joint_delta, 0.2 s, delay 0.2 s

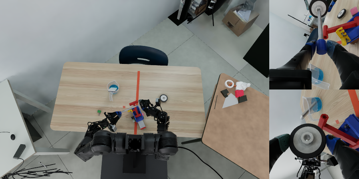R joints -11 1 5 103 74 -19 -58, 274 -37 180, 56 71 -43, -35 -27 -90, 63. L joints 16 -39 23 71 29 22 -60, 208 112 158, 58 -82 1, -40 -29 -87, 17. Camera -41 -6 1324, 35 1 -94, 2 -100 -1

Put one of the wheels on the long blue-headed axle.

R501512486495511502517459 L500500500500500500500483
